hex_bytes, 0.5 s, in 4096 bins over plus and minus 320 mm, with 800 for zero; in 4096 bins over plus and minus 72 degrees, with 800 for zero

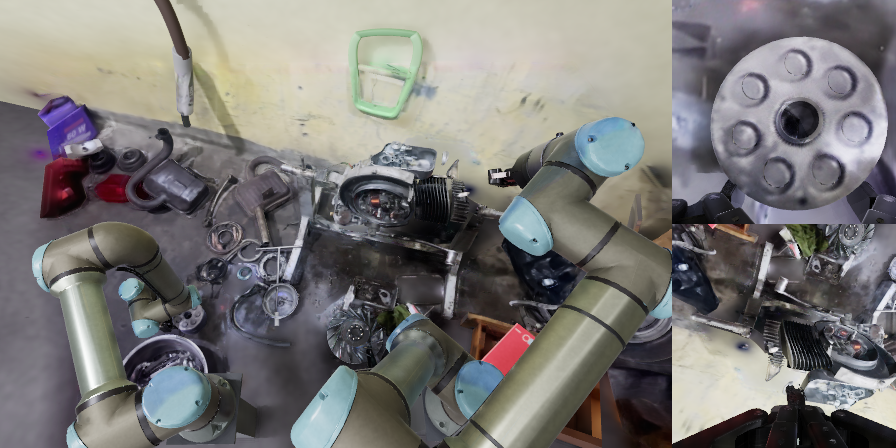R 351 638 492, 0 87 49, -100 2 -4, 0. L -626 1521 485, 17 99 0, 3 -1 -100, 81. Camera 1547, 0 85 52, 100 0 0

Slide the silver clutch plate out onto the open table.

800800800800800800FFF81D7FF803800800800159
